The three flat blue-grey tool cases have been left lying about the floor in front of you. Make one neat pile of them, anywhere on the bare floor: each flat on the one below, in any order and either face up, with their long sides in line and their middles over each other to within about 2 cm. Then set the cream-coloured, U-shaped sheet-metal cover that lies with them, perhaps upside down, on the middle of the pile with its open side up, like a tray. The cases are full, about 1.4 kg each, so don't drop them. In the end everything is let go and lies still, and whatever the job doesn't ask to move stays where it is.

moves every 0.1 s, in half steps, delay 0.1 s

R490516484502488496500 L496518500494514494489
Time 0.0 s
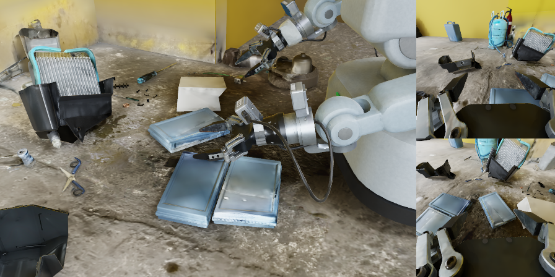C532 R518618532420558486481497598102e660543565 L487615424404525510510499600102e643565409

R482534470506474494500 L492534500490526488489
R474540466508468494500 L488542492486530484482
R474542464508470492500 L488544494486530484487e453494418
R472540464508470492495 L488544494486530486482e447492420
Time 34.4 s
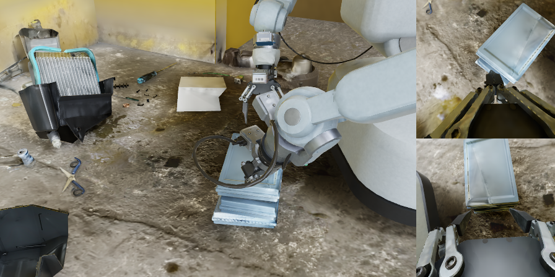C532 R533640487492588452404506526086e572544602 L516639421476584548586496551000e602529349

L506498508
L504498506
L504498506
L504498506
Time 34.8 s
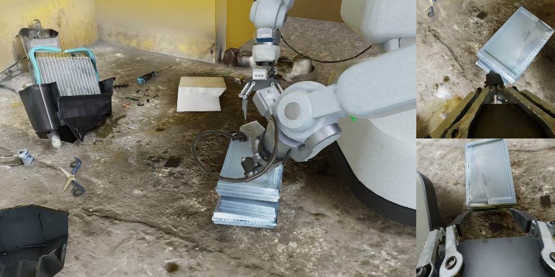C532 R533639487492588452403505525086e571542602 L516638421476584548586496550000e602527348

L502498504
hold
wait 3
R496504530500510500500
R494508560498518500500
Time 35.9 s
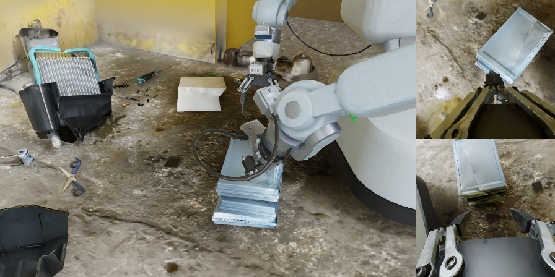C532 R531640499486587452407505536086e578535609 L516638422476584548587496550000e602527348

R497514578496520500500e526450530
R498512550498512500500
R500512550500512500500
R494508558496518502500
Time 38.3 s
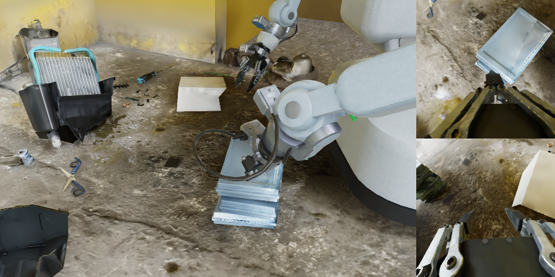C532 R525649567451578461451513586070e592509620 L516638422476584548587496550000e602527348

R499516582498520500495
R500510550498512500500e512504500
R502510552498512500500e514506500
R496510560496516502500
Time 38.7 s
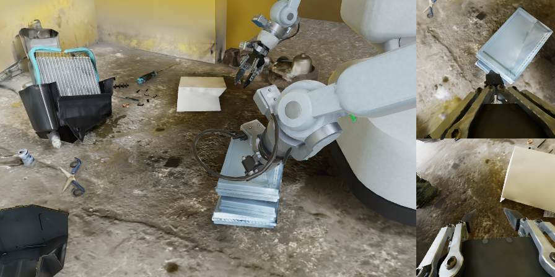C532 R524651579447577464461515591065e593509620 L516638422476584548587496550000e602527348

R497516578498520500500
R498512548498512500500
R498510546498512502494
R496510558496518502494
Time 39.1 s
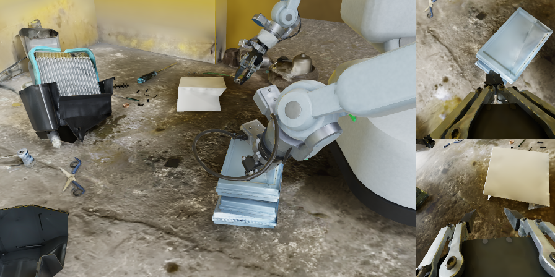C532 R523652591443576469471517594064e595510620 L516638422476584548587496550000e602527348

R497514576496520500500
R498510548498512500500
R496510548498512500500
R494510556496518502500
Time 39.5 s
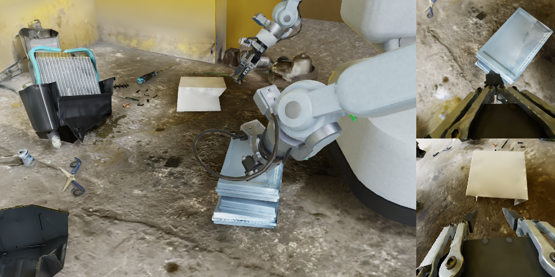C532 R522654601439575473481519596060e595512620 L516638422476584548587496550000e602527348

R497512572498520502500
R500510548498512500500
R500508538498508500494
R498508534498510500494
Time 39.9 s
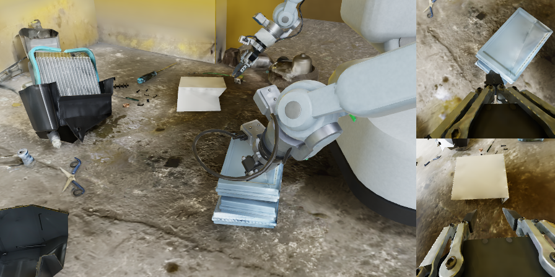C532 R521655613436574479492521597059e596514619 L516638422476584548587496550000e602527348

R498508536498510500500
R500506526498508500500
R500506524498506500500
R502506516498504500500
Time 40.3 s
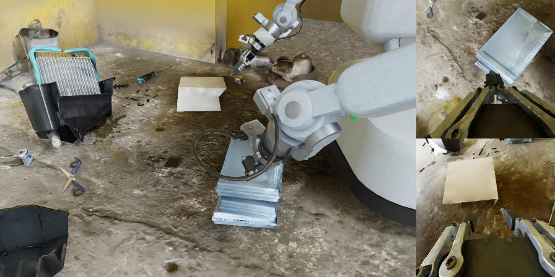C532 R520656619435573482498523597055e596516618 L516638422476584548587496550000e602527348

R500506516500504500500
R500506514500504500500
R500504512498504500500
R500504512498504502500
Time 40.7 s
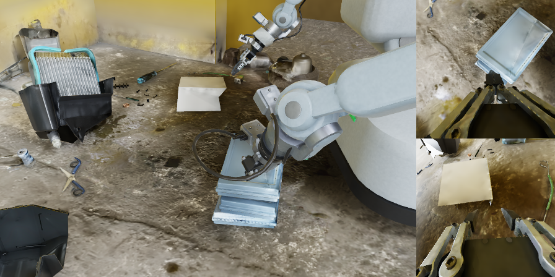C532 R520657622434573483501523597055e596517618 L516638422476584548587496550000e602527348

R500504508
R502504502
hold
hold
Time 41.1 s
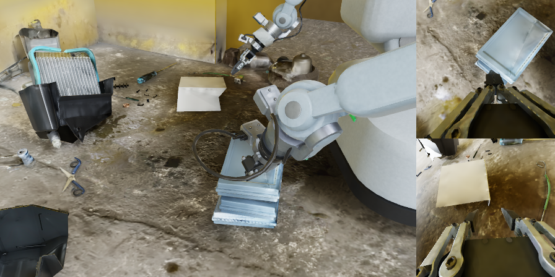C532 R520657624433573484502524597055e596519618 L516638422476584548587496550000e602527348

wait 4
R486522492500502500500
R472542486
R462546482498502500494
R458536496500502500494
R458532500500502500489
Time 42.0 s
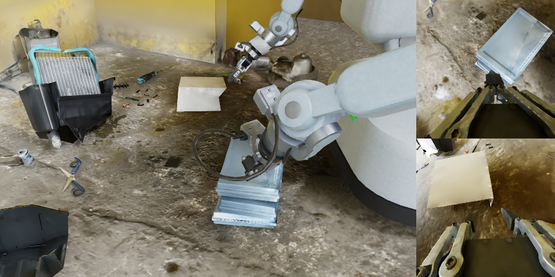C532 R516665621434573484503525597052e595527615 L516638422476584548587496550000e602527348

R460532496500500502492
R462534496502500502488
R462534498502502500492
R476520500500500500460
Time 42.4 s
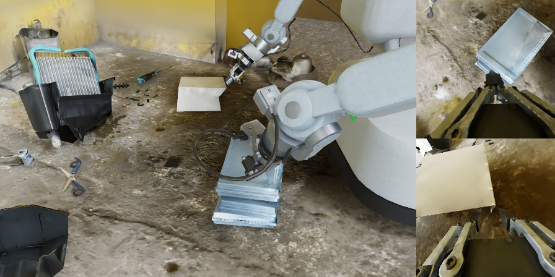C532 R508672619433573484503525597040e592536610 L516638422476584548587496550000e602527348

R490504502500500500462
R500500508502500500473
R500498502500500500493
hold
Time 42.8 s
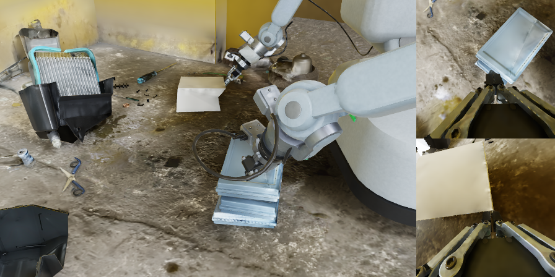C532 R506674619433572484503525597004e591539609 L516638422476584548587496550000e602527348

hold
hold
R498476502
R498452502
R498424502
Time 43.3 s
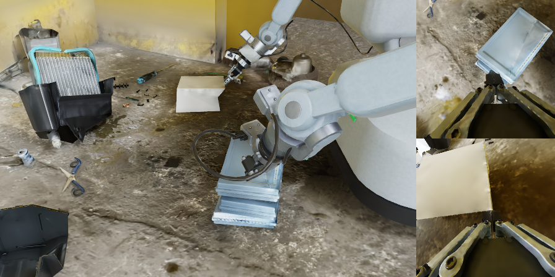C532 R507671619433573484504524597002e592536610 L516638422476584548587496550000e602527348

R496410496
R496442490
R496478486
R500498488
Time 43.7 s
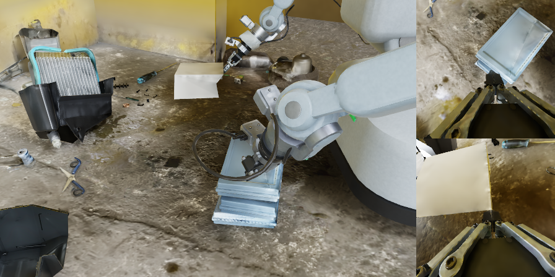C532 R506659620433573485504524597002e593523616 L516638422476584548587496550000e602527348

R496496496
R496496498
R496496498
R496496498
R496496498
R496496500
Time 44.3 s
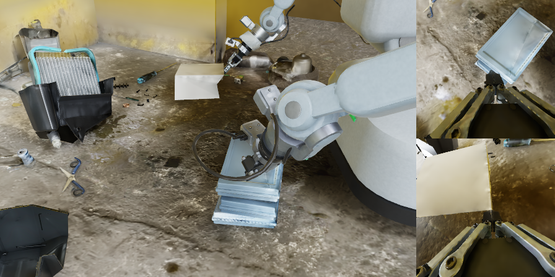C532 R507659619433573484504525597002e594523616 L516638422476584548587496550000e602527348

hold
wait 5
R500478480494500500499 L496492506508498496514
R500456458488498498499 L494484514516494490507
R500446444484496498499 L486482512518492490505
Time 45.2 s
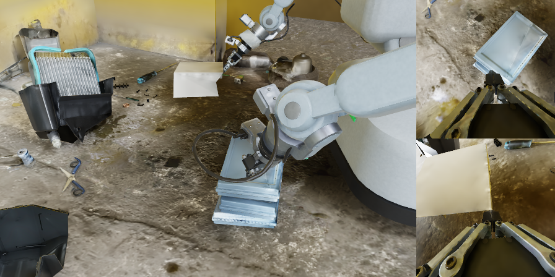C532 R506656617433572482504527596002e594521617 L517637424478583552586491550004e602528348

R502466458488498498499 L486490504512494494500
R504470456490498498499 L488490504512494492500
R506462450486498498499 L488484510518492488500
R504452440482498498498 L484482510520492488500
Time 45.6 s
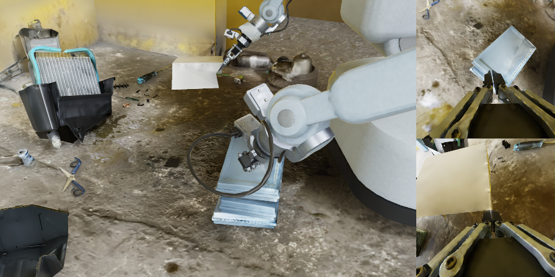C532 R505647609434571475503535594002e594513619 L516633427482578560583480552005e601530349

R504470458488498498499 L486490502512494494500
R504478450488498498499 L488490504512494494507
R503476438484498498499 L490484512518492490507
R503468426480496498498 L486484512520492488506
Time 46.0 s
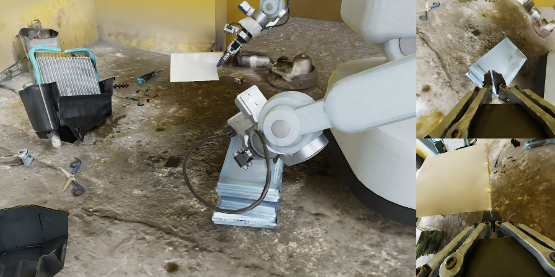C532 R505640600434568468502544590002e594508620 L514630430484571568579468552008e600532350

R504480450486498498499 L488492504512494492500
R504488448486498498499 L486490504512494492505
R503488436482498498499 L488484510516492490505
R501486420478496498499 L486482512518492488500
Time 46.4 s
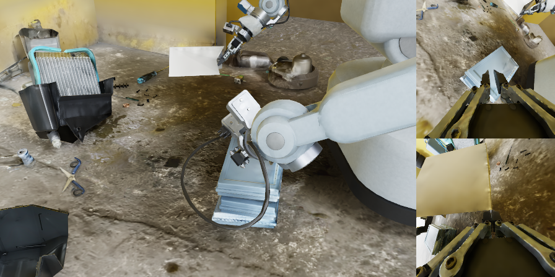C532 R505635589435565460501553584002e594506621 L513626433486564576575457551013e599535352

R502492442484498498499 L490492504512494492500
R500494442484498498499 L488490504512494492505
R499496432480498498499 L490486510518492490505
R499494414476496498499 L486482514520492488500
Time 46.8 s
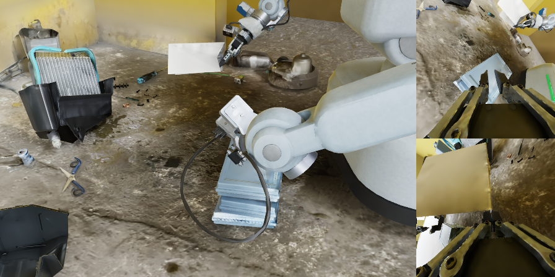C532 R504633577436560452501563578002e594508620 L511623436487556582569446548018e598538354

R502498440484498498499 L490492506512494492500
R498496444484498500498e512530494 L488490506512494492500
R499496432480498500499e512538490 L490486510518492488500
R501498418478498498499 L486482512520492488500
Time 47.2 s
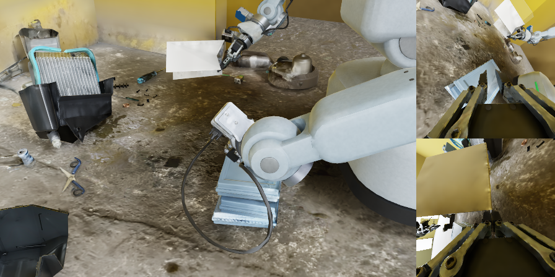C532 R504632565437553444500572569002e595514619 L510619438487547587563436544020e597541356

R504500446486498498499 L490492506512494492500
R500494442484498498499 L488490506512494492508
R499494432480498498499 L488484512518492490508
R499494416476498498499 L486482514520492488506
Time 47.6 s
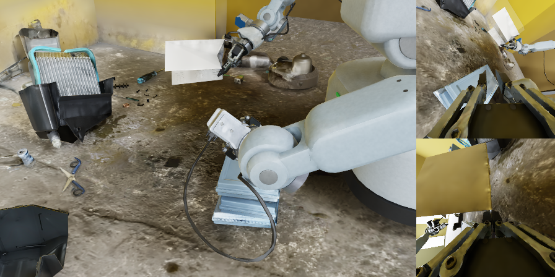C532 R504632553438547437500580560002e595520617 L508616441487538592557427538024e596544358

R502496444484498500499 L492492506512494492500e488502502
R502496446486498500499 L490490506512494492505e486500500
R501496434482498498499 L492490510516494488505
R503492414476496498499 L490486516520494488500
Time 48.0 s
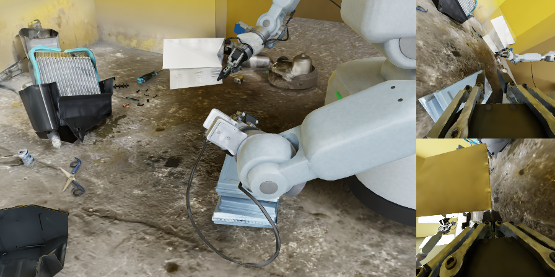C532 R503630541439539431499586550002e596526615 L507612444485528595550419532029e595546359

R504496442484498498499e510538482 L492494508512494492500
R502496446486498498499e512536482 L492492506512494490505
R501492436482498498499 L490486510518492488505e488502502
R503490418478496498499 L490484516520492488500e486504504
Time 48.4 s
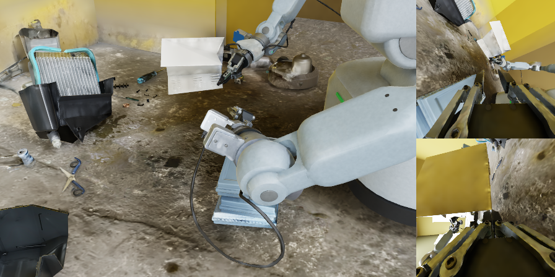C532 R503629529440531426499592540002e596534611 L505609447482518597543413524034e594549361

R502494444484498498499 L496496508510496492500
R502492446484498498499 L494492508512496492505
R501490434482498498498 L490486512518494488505
R503488416478496498499 L490484516520492486500
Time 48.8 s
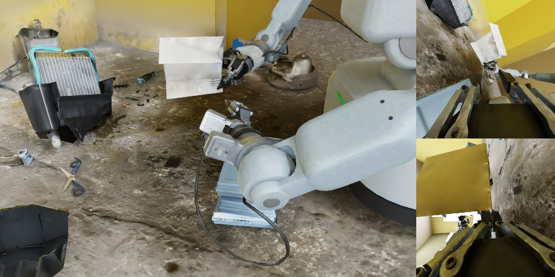C532 R503627517441523422500596529002e596541607 L504606449480508598536408515038e593550362

R504492442484498500499 L492492508514494492500e488498498
R502492446484498500499e508538470 L494494508514494492505e484494496
R503490434482498498499 L494492512514496488500
R503484418478498498499 L492486516518494486500
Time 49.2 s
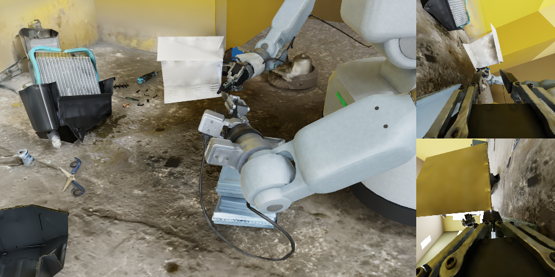C532 R502626507442515420499598519002e596548602 L502602452476499597530405506041e592551363

R506490444484498498498 L492490510512496492500
R504496474492498498499 L492490514518494488500
R502500494 L488478518528490484500e494510510
R504500494 L486472532532488480508e494514514
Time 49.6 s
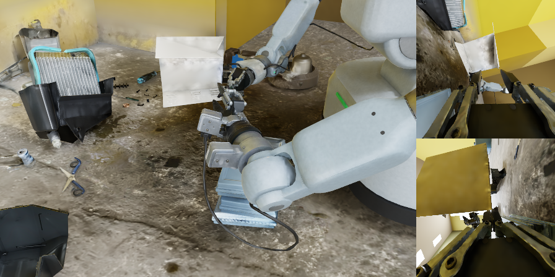C532 R502624497443508418500600509002e596554597 L500597455471486595521402492044e592554366

R504500494 L486476538530490480508
R504498492 L492482530518496488506
R504498494 L494490532506500496500
R502498496 L486488528502498498500e478494496
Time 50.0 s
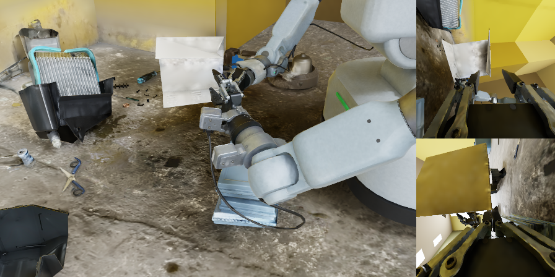C532 R503624497443507418500600509002e596554597 L498593461464475590511403477051e592557369

R502498496 L484484534e474494496
L494492530
L492492524502500500500
L492492520
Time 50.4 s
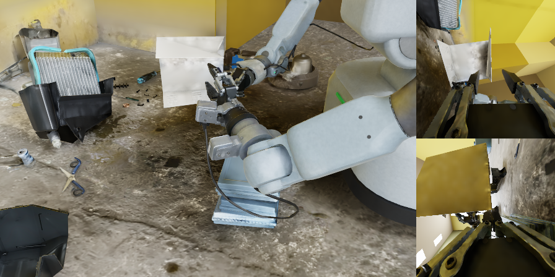C532 R503624496443507418500600508002e596554597 L495591466462474589510403476051e588556368

L494494518e480494496
L492494514e476490492
L496496516500502498500
L496496516
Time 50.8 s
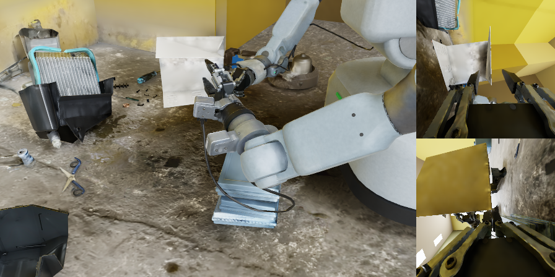C532 R503623496443507418500600508002e596554597 L493590469462473589510404475051e586556369

L498496512
L498496508
L498498504e488494496
Le488494496
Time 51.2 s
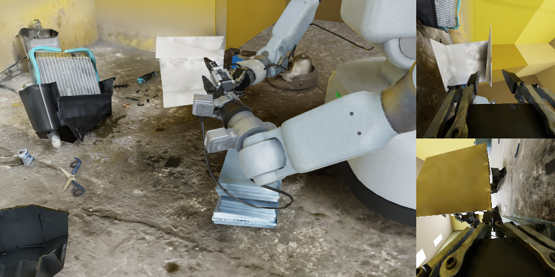C532 R503623496443507418500600508002e596554597 L493590470462473589509404475051e585556369

hold
hold
hold
hold
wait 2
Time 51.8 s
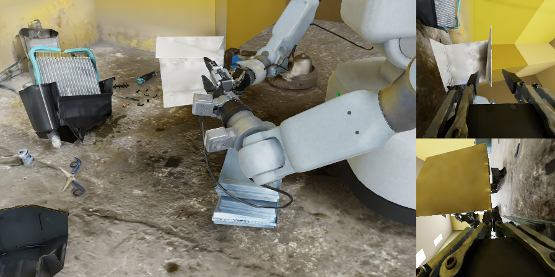C532 R503623496443507418500600508002e596554597 L493590471462474589509404475051e584555368

hold
hold
L486488522
L476478542502502500500
L482478536
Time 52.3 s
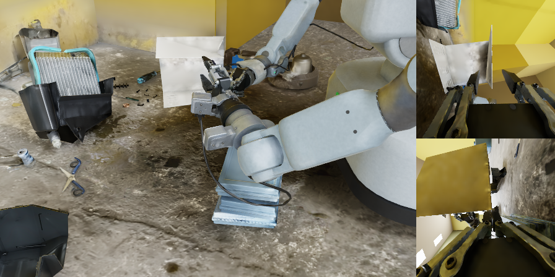C532 R503624496443507418500600508002e596554597 L491588473462474589509404475051e583555369

L484484530500500500494
L482490532498500498494e478500506
L484484538500500500495e472500508
L492494524
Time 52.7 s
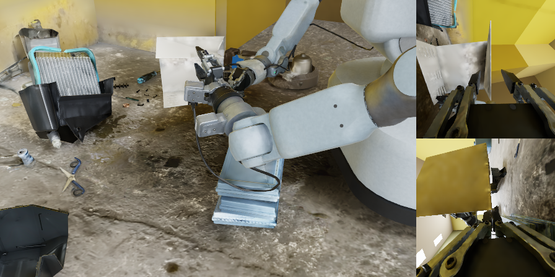C532 R503624496443507418500600508002e596554597 L488585480462473589509404474047e580557371

L496498520500502500491
L492498518500500500492
L490498518500500500494
L492500512
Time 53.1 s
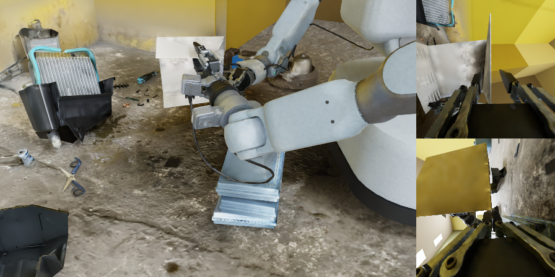C532 R503624496443507418500600508002e596554597 L486583485463472589509404474039e577557373

L492500512e482494500
L492502512e482492498
L496502512
L496502508
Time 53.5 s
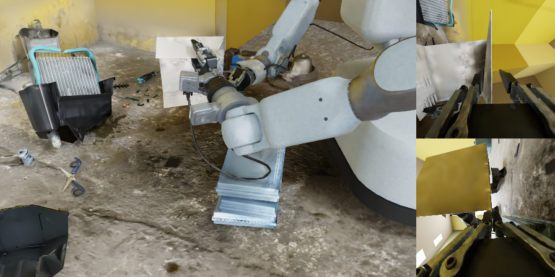C532 R503624496443507418500600508002e596554597 L485582487463472589509404474038e575557373

L496502504498500500461
L498502502498500500461
L500502500500500500473
L500500500500500500492
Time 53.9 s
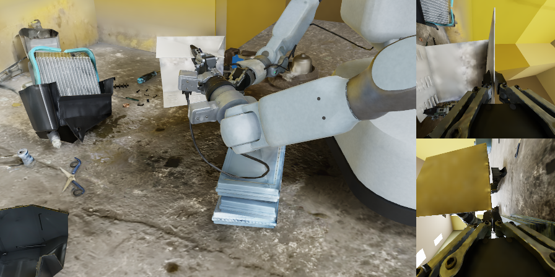C532 R503623496443507418500600508002e596554597 L485583488463473589509404475006e574557373

hold
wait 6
R500502500500500500540
R500502500500500500540
R500502500502500500535
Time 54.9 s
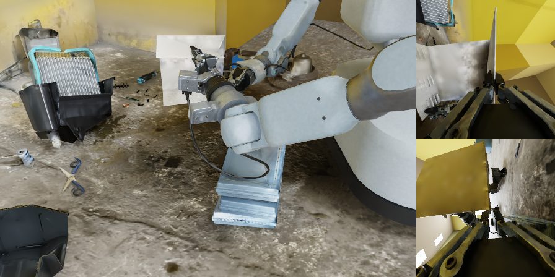C532 R503623496443507418500600508018e596554597 L485583488463473589509404474004e574557373

R500502500502500500516
R500500500500500500505
hold
hold
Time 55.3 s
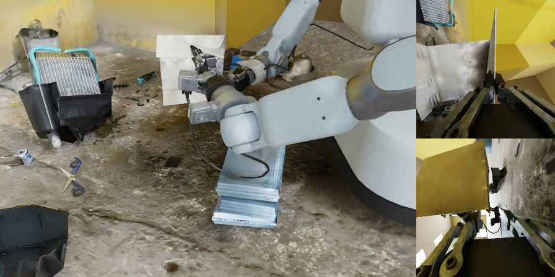C532 R503623496443507418500600508043e596554597 L485583488463473589509404474003e574557373

hold
R518500526500500500505
R534498550500500500505
R545500566
R526498538
R524498538502500500506
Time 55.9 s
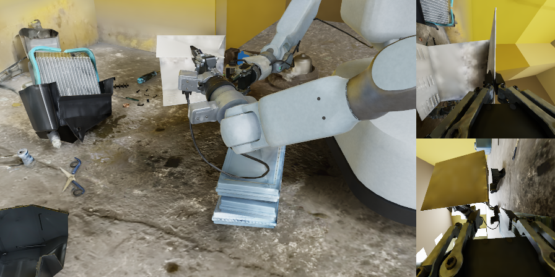C532 R509623505443507418500600508047e599549601 L485583488463473589509404475003e574557373

R532494550502498502505
R541498566 Le488492494
R526500540 Le488490494
R516500536512494508506e508476516 L514500496486504500497
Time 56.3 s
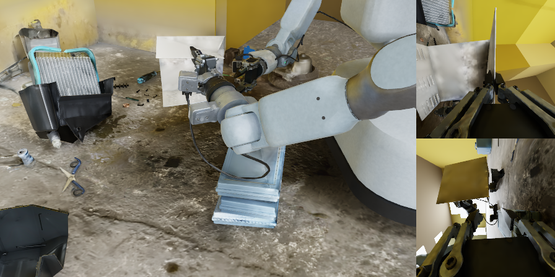C532 R515622514444508417499600509052e600543606 L485583488463474589509404475003e574555372

R512494544522486516506e502464524 L524502490470504502497
R500492548528484518508 L530498484464504504497
R492492534526484518505 L536492492466506504497
R488490522526484520507 L538494496466508502497
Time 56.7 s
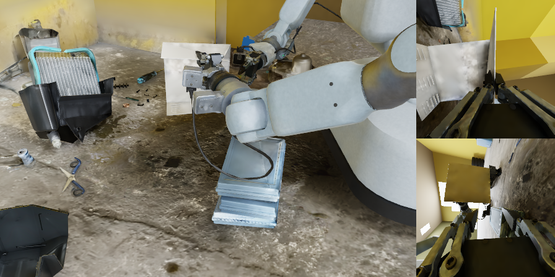C532 R518622522452516414488596524059e600537610 L489586485465493593509401496003e576547364

R486490524526484520505 L536498496464508502497
R488488524526482518507 L538502498464508502497
R486490524526482518505 L538504498466506502497
R486488524526482520507 L538506498466506502497
